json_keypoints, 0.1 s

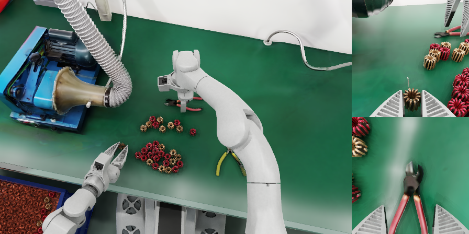R 591 -35 25, 0 0 -100, 100 7 0, 70. L 382 196 40, 77 -28 -57, -34 -94 0, 26. Camera 58 -17 1287, 34 1 -94, 3 -100 1
{"right": {"points": [590.8, -35.0, 144.6, 545.6, -38.4, 24.7, 635.6, -32.1, 24.5]}, "left": {"points": [289.2, 230.0, 107.7, 374.4, 175.1, 39.5, 389.9, 217.9, 39.6]}}

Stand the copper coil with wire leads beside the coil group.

{"right": {"points": [590.0, -34.8, 138.9, 544.1, -38.4, 19.1, 634.9, -31.7, 18.6]}, "left": {"points": [286.0, 231.0, 92.6, 371.6, 178.5, 23.9, 385.4, 216.2, 24.0]}}
